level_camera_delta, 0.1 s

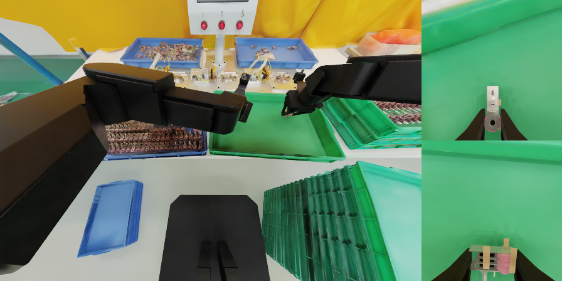R 312 352 330, 0 98 20, 100 0 0, 35. L 101 348 334, 26 76 60, 91 0 -41, 12. Base. Camera 379, 0 87 50, 100 0 0

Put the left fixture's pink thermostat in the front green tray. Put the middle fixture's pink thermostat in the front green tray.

R501500501500500500519 L501500500500500500529 B500500500
